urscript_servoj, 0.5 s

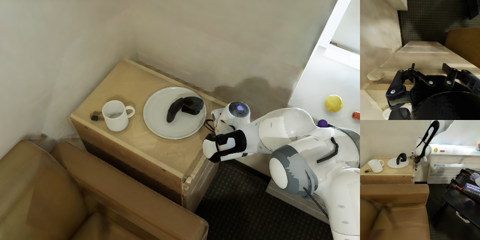R joints 8 57 5 -97 5 163 -48, 654 157 -62, 11 12 -99, -79 61 -2, 89. Camera 41 392 1163, 53 -7 -84, -16 -99 -1
servoj([0.1446, 1.0024, 0.0787, -1.6971, 0.0845, 2.8446, -0.8375])
rq_move(0)

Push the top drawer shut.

servoj([0.1629, 1.0551, 0.0829, -1.5845, 0.0991, 2.7791, -0.7978])
